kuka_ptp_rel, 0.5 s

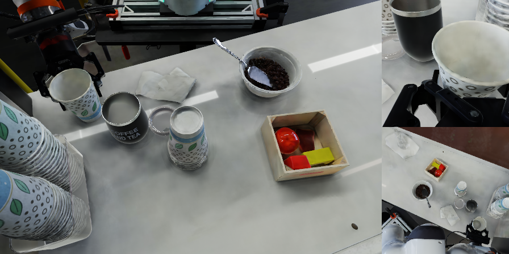R joints -42 22 -8 -141 95 120 20, 432 -238 50, 77 39 -50, 45 -89 0, 77. Camera 745 21 532, -46 -1 -89, 0 100 -2

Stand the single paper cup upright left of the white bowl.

PTP_REL {A1 0.20, A2 -5.84, A3 -0.22, A4 -2.10, A5 -2.59, A6 0.79, A7 4.17}
GRIP(77.8)
